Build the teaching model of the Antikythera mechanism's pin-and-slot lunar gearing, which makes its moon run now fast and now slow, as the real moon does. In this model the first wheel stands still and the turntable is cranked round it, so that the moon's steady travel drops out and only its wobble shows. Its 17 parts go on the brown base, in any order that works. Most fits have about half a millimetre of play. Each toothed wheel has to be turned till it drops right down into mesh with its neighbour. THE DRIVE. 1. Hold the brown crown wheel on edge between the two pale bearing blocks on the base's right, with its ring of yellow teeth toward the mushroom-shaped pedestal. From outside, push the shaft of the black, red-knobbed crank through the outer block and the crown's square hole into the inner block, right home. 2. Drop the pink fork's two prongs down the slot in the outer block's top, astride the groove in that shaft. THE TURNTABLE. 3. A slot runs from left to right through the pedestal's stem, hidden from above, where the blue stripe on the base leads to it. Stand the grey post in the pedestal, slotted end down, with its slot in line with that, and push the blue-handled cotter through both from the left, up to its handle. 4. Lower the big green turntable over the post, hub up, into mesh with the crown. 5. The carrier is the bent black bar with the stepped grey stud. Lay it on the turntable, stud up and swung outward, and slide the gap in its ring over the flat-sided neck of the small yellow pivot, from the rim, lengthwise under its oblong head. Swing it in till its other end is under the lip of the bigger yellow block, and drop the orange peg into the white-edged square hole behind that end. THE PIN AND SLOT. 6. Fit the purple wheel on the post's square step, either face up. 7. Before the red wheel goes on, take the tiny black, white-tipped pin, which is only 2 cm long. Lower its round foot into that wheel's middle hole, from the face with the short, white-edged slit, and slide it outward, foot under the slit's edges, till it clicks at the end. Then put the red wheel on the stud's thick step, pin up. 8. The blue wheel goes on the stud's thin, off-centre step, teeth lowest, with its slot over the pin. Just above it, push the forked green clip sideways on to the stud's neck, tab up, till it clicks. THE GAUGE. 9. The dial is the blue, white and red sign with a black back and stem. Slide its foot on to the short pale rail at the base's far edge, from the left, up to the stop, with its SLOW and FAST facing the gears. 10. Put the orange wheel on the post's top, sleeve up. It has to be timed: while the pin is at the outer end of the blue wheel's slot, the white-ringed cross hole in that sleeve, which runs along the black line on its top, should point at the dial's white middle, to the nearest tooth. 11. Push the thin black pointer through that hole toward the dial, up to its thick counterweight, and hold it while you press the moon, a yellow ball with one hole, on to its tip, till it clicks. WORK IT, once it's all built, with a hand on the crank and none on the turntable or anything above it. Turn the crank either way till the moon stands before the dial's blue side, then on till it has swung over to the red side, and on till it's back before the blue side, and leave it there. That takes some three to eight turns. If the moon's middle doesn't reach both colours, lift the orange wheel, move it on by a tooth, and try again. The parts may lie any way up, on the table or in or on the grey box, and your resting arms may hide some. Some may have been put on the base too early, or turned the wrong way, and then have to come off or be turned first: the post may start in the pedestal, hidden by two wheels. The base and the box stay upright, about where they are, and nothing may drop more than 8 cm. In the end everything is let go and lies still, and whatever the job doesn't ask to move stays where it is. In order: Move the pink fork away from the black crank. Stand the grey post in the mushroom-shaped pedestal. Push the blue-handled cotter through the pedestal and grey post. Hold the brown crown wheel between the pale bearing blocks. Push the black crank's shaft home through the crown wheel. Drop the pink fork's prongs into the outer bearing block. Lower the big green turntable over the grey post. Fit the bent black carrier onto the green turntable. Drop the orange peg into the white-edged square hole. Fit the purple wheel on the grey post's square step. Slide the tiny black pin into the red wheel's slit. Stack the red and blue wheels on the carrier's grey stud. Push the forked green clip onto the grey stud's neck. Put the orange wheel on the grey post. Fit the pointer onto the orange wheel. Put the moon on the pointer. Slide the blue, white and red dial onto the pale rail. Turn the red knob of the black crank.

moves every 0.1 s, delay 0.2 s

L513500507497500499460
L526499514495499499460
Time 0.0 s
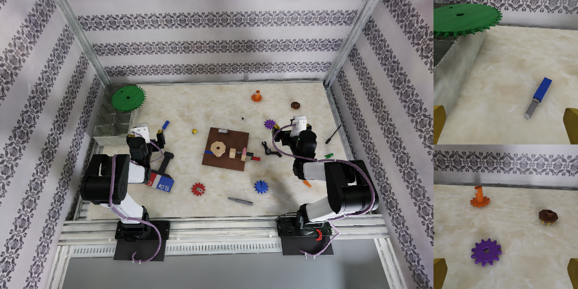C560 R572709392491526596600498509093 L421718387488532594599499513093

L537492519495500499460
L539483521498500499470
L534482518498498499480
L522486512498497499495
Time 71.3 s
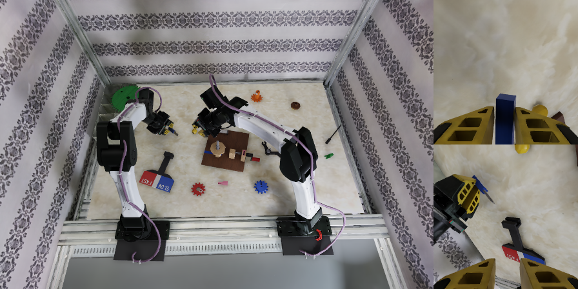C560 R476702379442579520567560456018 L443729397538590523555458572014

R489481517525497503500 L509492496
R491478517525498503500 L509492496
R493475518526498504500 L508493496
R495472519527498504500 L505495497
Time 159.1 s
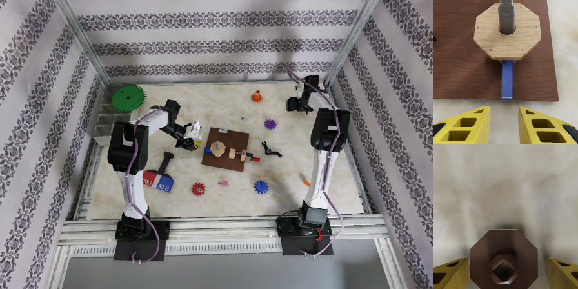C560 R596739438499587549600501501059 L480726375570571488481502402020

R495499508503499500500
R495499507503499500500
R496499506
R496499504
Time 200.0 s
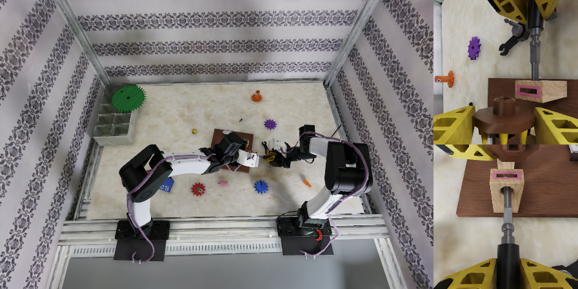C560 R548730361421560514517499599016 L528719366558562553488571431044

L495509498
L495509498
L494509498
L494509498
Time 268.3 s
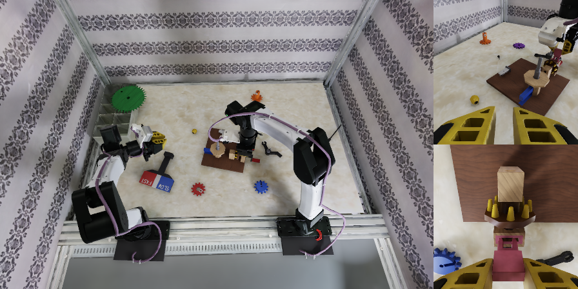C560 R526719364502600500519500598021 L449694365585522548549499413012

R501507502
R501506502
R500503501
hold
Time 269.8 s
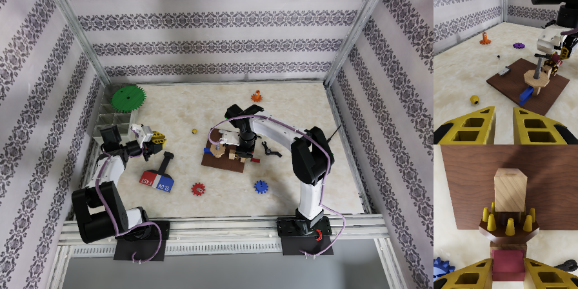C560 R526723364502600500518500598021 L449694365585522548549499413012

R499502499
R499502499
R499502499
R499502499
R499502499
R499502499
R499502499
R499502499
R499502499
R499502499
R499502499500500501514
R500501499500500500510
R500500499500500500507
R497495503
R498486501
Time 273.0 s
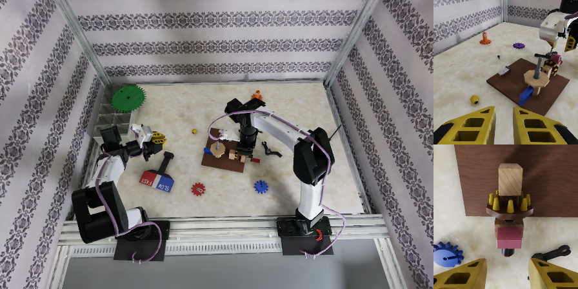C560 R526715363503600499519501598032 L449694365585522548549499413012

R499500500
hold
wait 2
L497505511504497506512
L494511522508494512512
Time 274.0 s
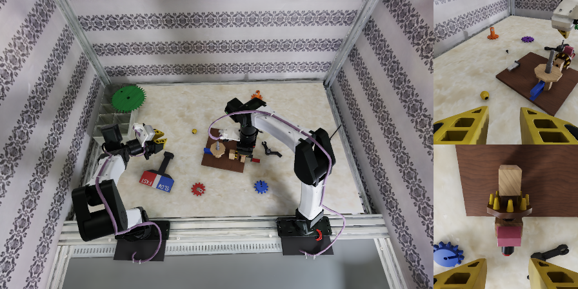C560 R526715363502600500519500598032 L448699371578530554554510416023

L484508552519488525500
L483504553520488525500
L483503553520487525500
L483501553520487525500
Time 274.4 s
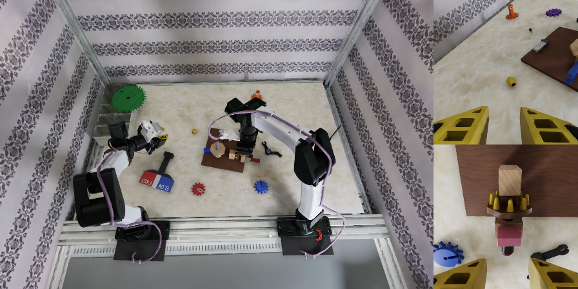C560 R526715363502600500519500598032 L445704380568539563556528422023

L482498553521486525500
L481496553522486524500
L479494553522485524500
L478492552522485523500
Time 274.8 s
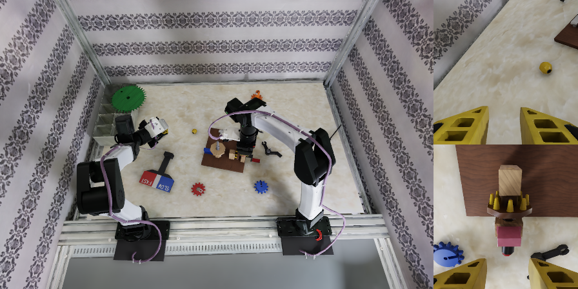C560 R526715363502600499519500598032 L442708391552544573555549432023

L478488551522485523500
L478486550522484523500
L477485548522483523500
L476486546522483522500
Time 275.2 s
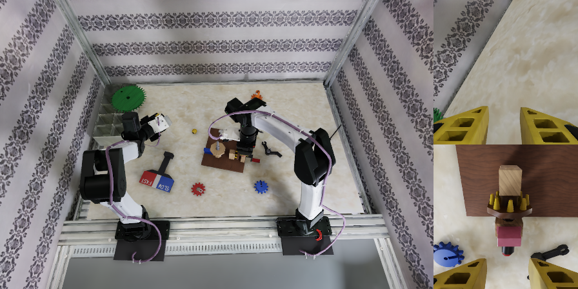C560 R526715363502600499519500598032 L438711402535543583549567445023

L475485542522482522500
L474484540522481521500
L473482537522481521500
L472481535522480520500
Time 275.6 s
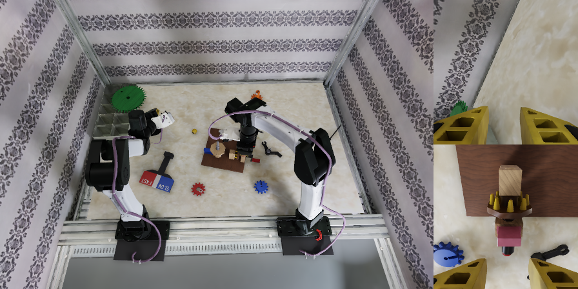C560 R526715363502600499519500598032 L432714412513538592538584461023

L471482531521479520500
L470483528521478520500
L469484523520478519500
L468484519520477518500
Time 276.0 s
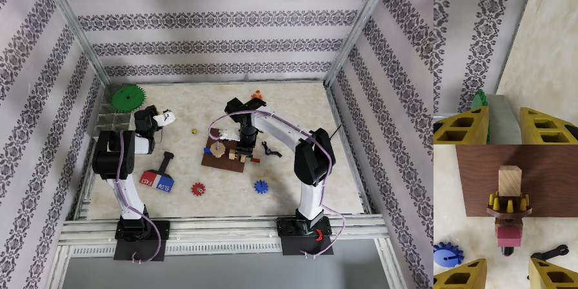C560 R526715363502600500519500598032 L426716418495529595527592473023

L469485513519476517500
L472485509518477515500
L477484506516481512500
L480484504514484510500
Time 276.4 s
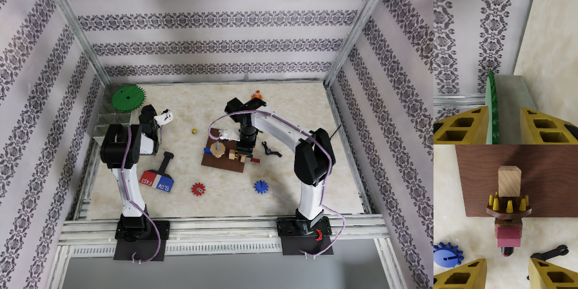C560 R526715364502600500519500598032 L419719421474519595514598485023

L483485503513486508500
L486488502512487506500
L489491501511488505500
L491494500510490504500
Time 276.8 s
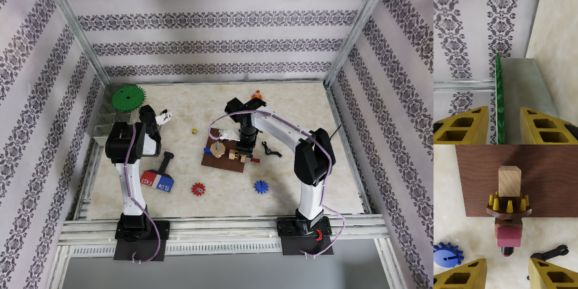C560 R526715363502600500519500598032 L414719421462510592505599491023

L492495500509491504500
L493495501509492503500
L495493501508493502500
L496491502508494501500
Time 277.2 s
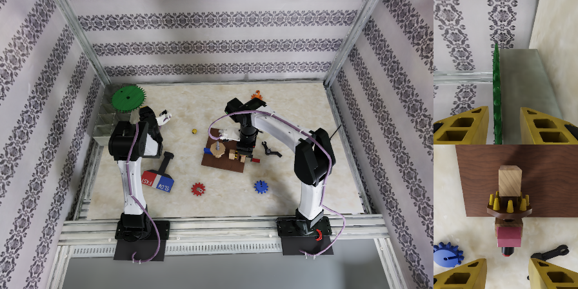C560 R526715363502600500519500598032 L412720421457508590502600493023

L497490502508495500500
L497491502508496500500
L498492502507496500500
L498493501507496500500
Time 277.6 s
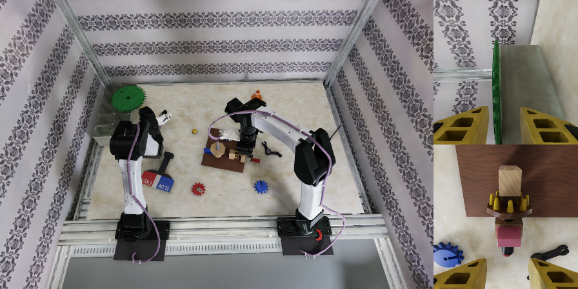C560 R526715363502600500519500598032 L412720421455506589502600494023

L498494501506497500500
L499494500504498500500
L499494500503499500500
L500496500
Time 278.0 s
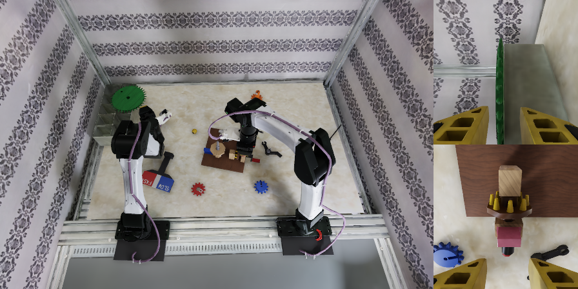C560 R526715363502600500519500598032 L412719421453502588501600498023

L500498500
hold
hold
hold
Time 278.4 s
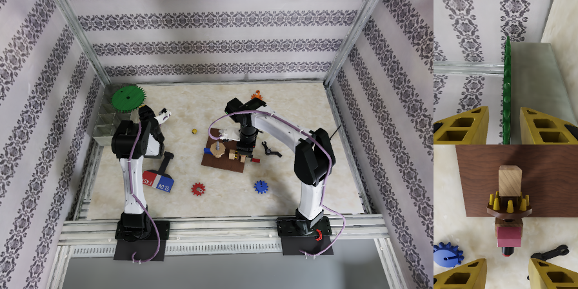C560 R526715363502600500519500598032 L411718421452500588501600501023

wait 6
L497503506498499500500
L494504512
L491504518
L489508520496499500500
L487512519495499500500
L485513517494500500500
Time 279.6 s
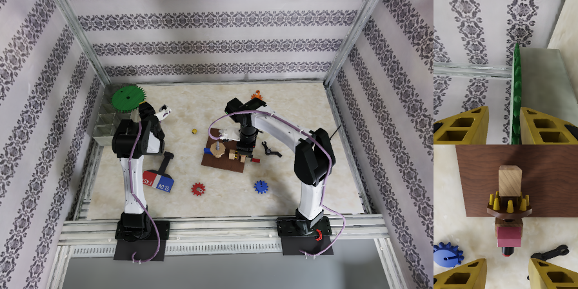C560 R526715363502600500519500598032 L411715426452497588501600504023

L486514513494500500500
L487513511494500500500
L488512510495500500500
L488511510496500500500
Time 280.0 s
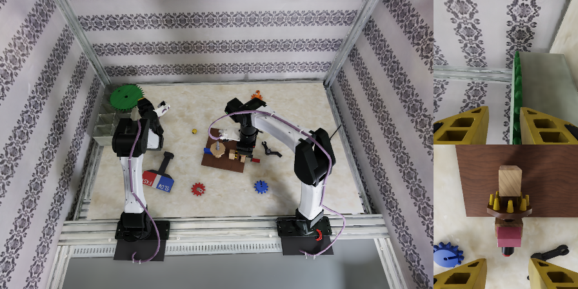C560 R526715363502600500519500598032 L409715431452498588501600503023

L489511508496500500500
L489510507496499500500
L489509508496500500500
L490508507496500500500
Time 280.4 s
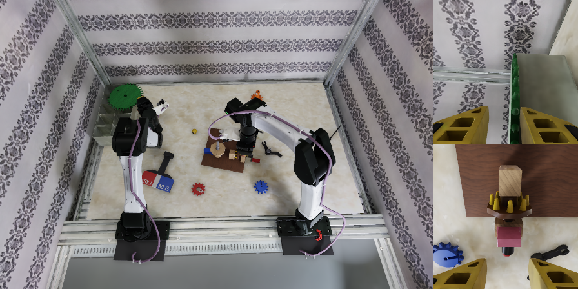C560 R526715363502600500519500598032 L407716433452498588501600503023

L491508505497500500500
L492508503497500500500
L492508502
L492508502497499499500
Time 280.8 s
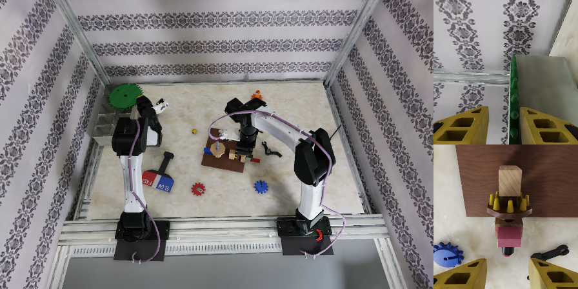C560 R526715363502600500519500598032 L407716434452499588501600502023

L492508502497499499500
L492508501497499500500
L493507500
L497505499
L503501500
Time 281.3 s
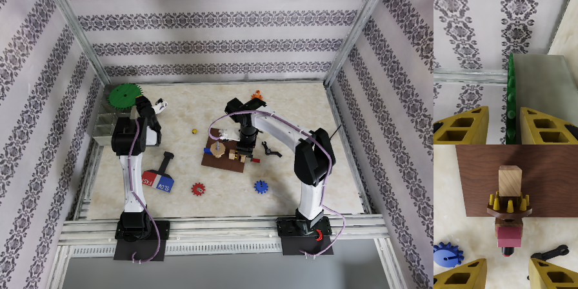C560 R526715363502600500519500598032 L404718434451501587501600500023

L505499501
L505499501
L504499500
L504499500
L502499500
L502499500
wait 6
L501499499501501499486
L501498499501501499486
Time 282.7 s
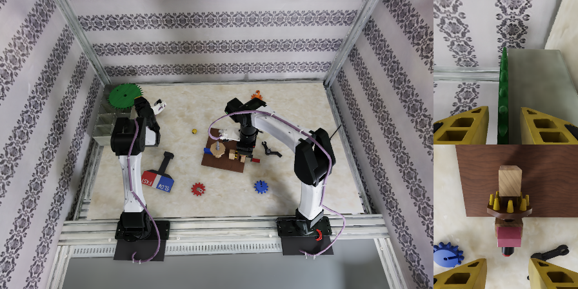C560 R526715363502600500519500598032 L404718434451501587501600499020

L500499499501501499492
hold
hold
hold
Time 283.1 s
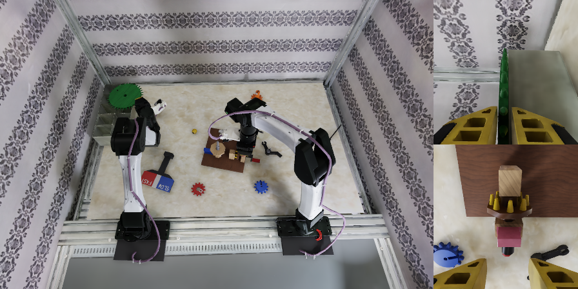C560 R526715363502600500519500598032 L404718434451501587502600499009

hold
hold
L499499498
L499499498
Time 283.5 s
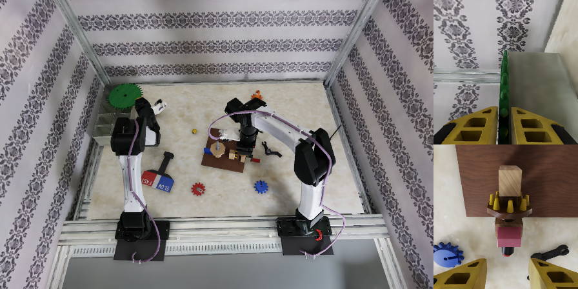C560 R526715363502600500519500598032 L404718434452501588502600500009

L499499498
L499499499
L499499499
hold
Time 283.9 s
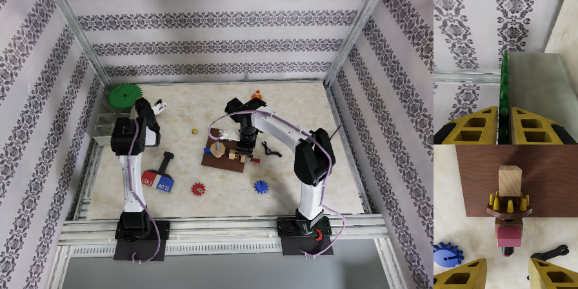C560 R526715363502600500519500598032 L405718434452501588502600500009

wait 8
L499500500500499500491
L499500500500499500491
L499500500500499500493
L499500500500500500493
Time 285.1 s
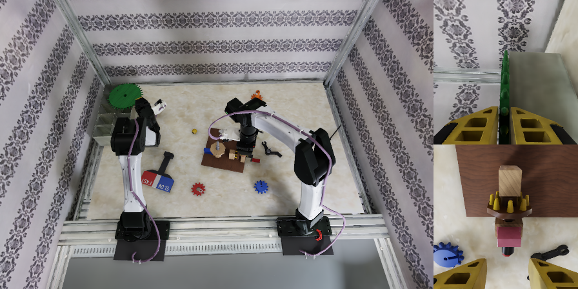C560 R526715363502600500519500598031 L405718434452501588502600501008

L499500500500500500493
L500497500
L500494500
L500489500499500500493
L499485500
L500477500
L500469501
L500471502
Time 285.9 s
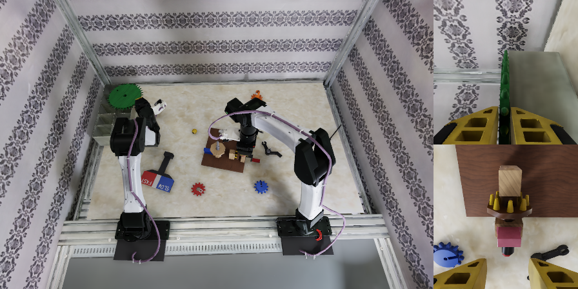C560 R526715363502600500519500598031 L405717434452504588502600497008

L500473503505500500493
L500478503505500500493
L500480502505500500493
L500480502505500500493
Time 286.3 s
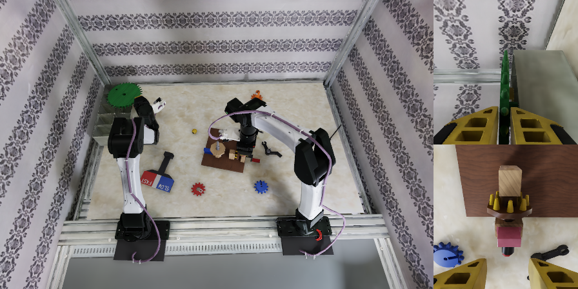C560 R526715363502600500519500598031 L404715433452505588503600495008

L500479503506500500493
L500479503506500500493
L500481502505500500493
L500485502505500500493
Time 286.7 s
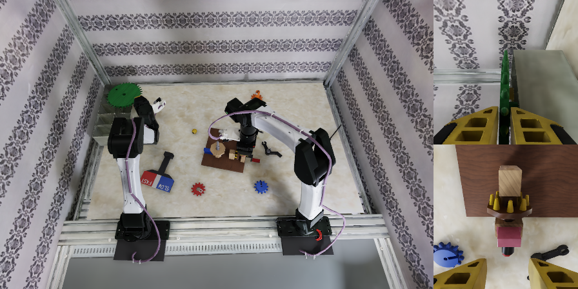C560 R526715363502600500519500598031 L404714434452505588503600496007

L500489502504500500493
L500494502
L500495502
L500495502
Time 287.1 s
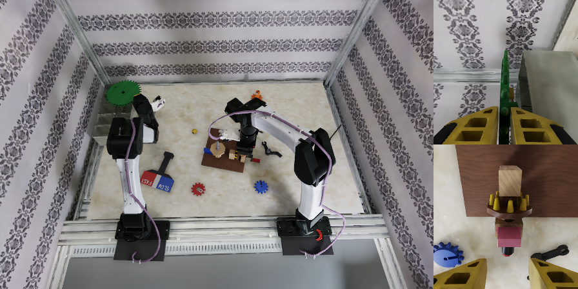C560 R526715363502600500519500598031 L405712434452503588503600498007

L500495502
L500496502
L500498501
hold
L500503500
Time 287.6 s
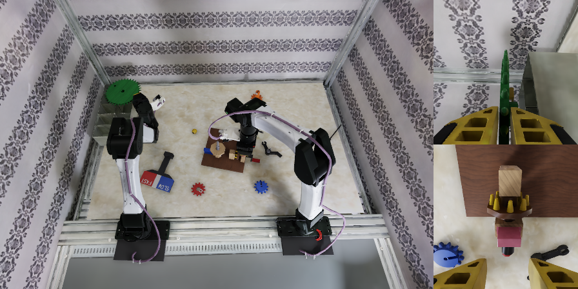C560 R526715363502600500519500598031 L405710434452501588503600500007

L500503500
L500503500
L500503500
L499503500
L499503500
L500503500
L500503500
R491496506505498505516 L508500503497502499493
R482491511510496509516 L515497506495504498493
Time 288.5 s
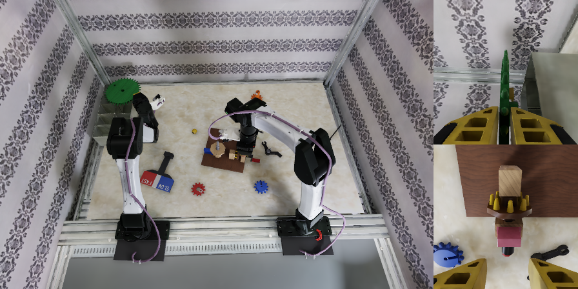C560 R526715363502600500519500598031 L405710434452501588503600501007

R472483516515494513509 L519494512490508495493
R465476518519492515500 L522490516485512492493
R460470518521491517500 L525481515482516488493
R460468518521491517500 L527475512481518486493
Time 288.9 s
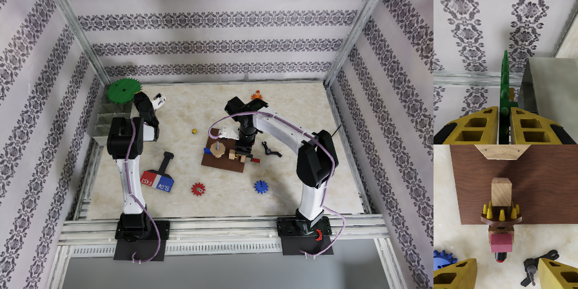C560 R521711366493599510516491598047 L407709437455507589506600495007

R458467521522492518500 L528478502478518484493
R456467523522492519500 L529485494476517483493
R454469524522492519500 L528493483473516482493
R451470526523492519500 L526497476472514482493
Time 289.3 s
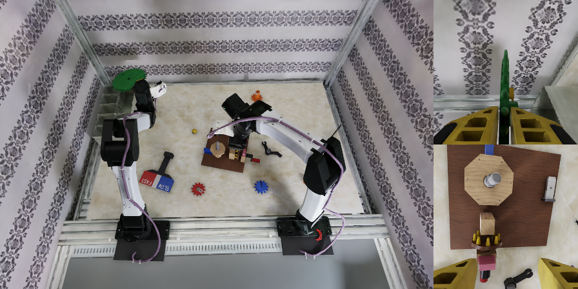C560 R511702370477594527511475596047 L414695442471521593518597484007

R460476521518493516500 L520505477477511486493
R458478522518493516500 L518505473478510486493
R455478525519494517500 L518505469478509485493
R458480522518494515500 L515503472480508487493
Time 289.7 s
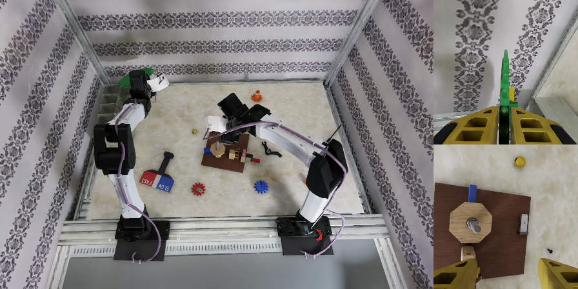C560 R501698375464585538510463592047 L420690438485539591529590466007

R454483523519494516500 L515497469481507486493
R450488525519494517500 L516494466481506485493
R455492524517495515500 L513497467483505486493
R451498525518494516500 L514499464482505485493
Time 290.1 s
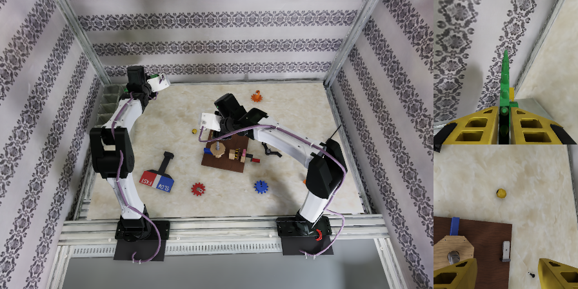C560 R491693379451573548511451586047 L426689433497553585536579451007

R448503525518494517500 L515501462480505484493
R453504522517495515500 L513503466482505486493
R450506520518494517500 L515503463481504484493
R449505519520494519500 L516503460479504483493
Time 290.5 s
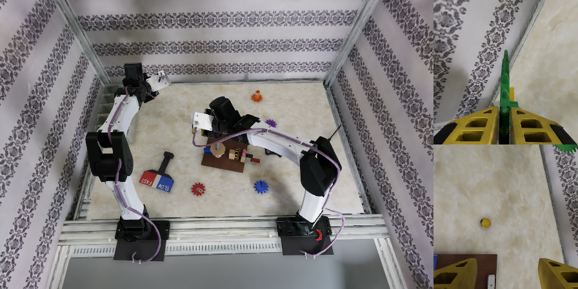C560 R480696384441561554513442580047 L430687427507563577544568441007

R456503517518495517500 L514503464482503485493
R458506512519495518500 L516504463480503484493
R458505508521494520500 L518508460477503482493
R460508503522494521500 L520510458475503479493
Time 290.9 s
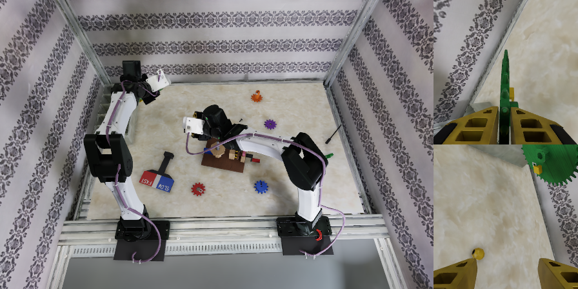C560 R469702387432545558517433572047 L434687420518571568551552432007

R464511499521494520500 L521514458473502478493
R474507496517495517500 L522521458470501478493
R480500496515496516500 L523524459468501477493
R486491498512497513500 L523527461467500477493
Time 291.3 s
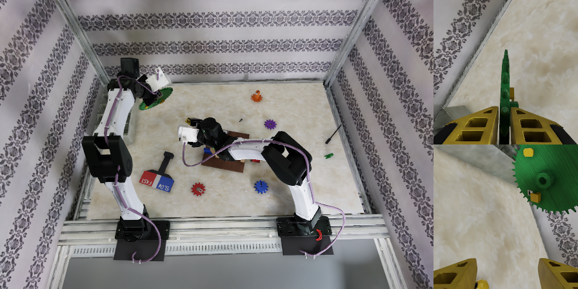C560 R462711386425531559521428566047 L439685414530575559557536426007

R489489499509498511500 L522533461465500477493
R491491499507498508500 L516531465470500482493
R492496499505499506500 L515526466471500483493
R493500498504499504500 L514520468473499484493
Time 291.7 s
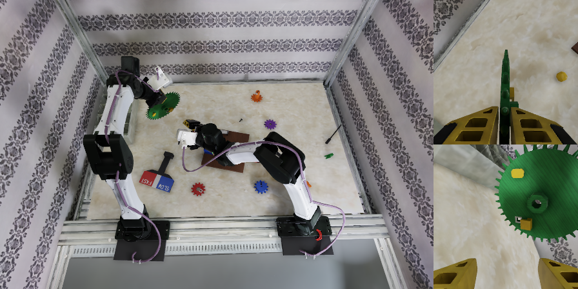C560 R460708386422521560526425561047 L445688408543579544561510422007

R493502498503499504500 L514518469474499484493
R494502498503499503500 L512519471476499486493
R496499500503499503500 L511519471476499487493
R498495501502500503500 L510518472476499487493
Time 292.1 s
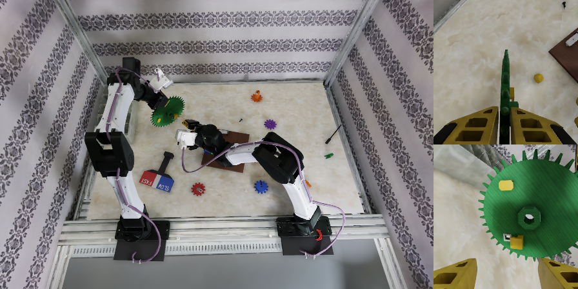C560 R459709385422519559527425560047 L447689406549579537563497422007

R499494501 L511516472476499487493
R500496501 L509516473477500488493
L509516474478500488493
L508516475478500488493
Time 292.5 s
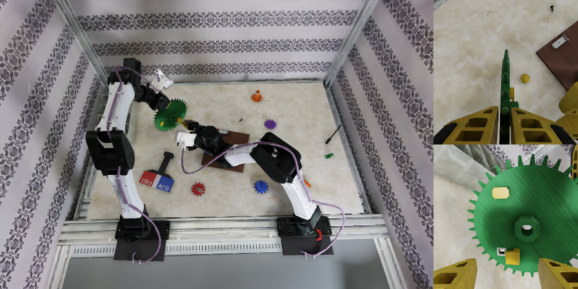C560 R458708385421516559529424558047 L449689404554578532563487424007

L507515476480500490493
L506514478482500491493
L505513478483500492493
L505513479484500492493
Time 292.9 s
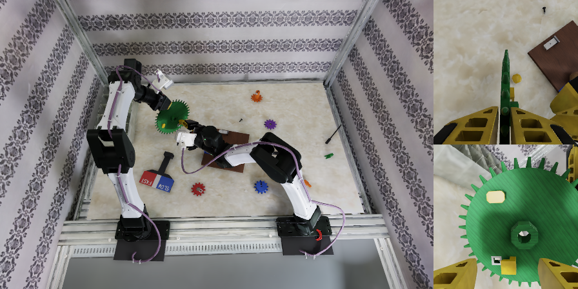C560 R458708385421516559529424558047 L450690403556578528563482425007

L504513479484500493493
L504512480485500494493
L503509482488500496493
L503505485491501497493
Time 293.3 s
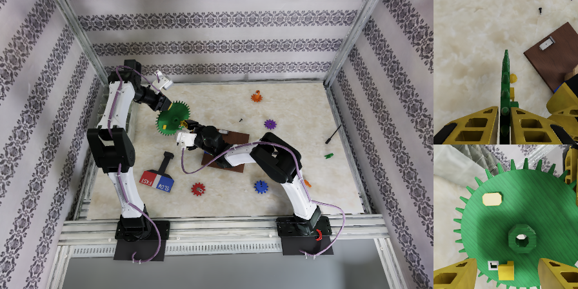C560 R458708385421516559529424558047 L451692401560577523562474426007

L502502489494501498493
L501502492496500499493
L500502496
L499501499
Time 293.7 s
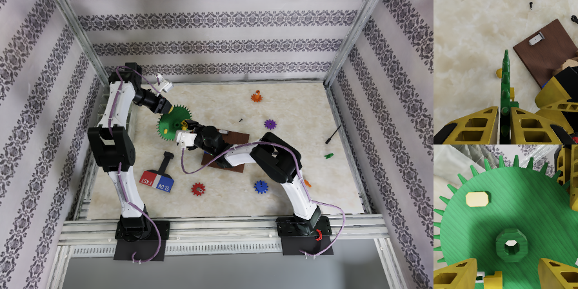C560 R458708385421516559529424558047 L452693398562576518561468428007

L499501499
hold
hold
hold
hold
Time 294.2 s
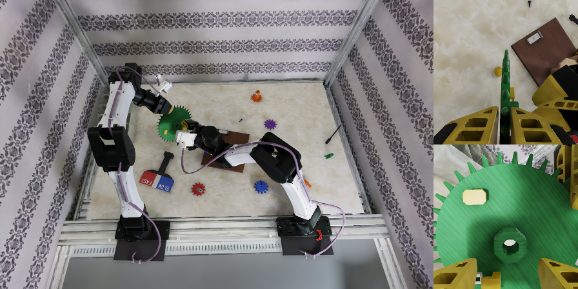C560 R458708385421516559529424559047 L451693398562576518561467428007

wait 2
R499499505501500498500
R498499510502500497500
R498499509502499497500
R497497507503499498500
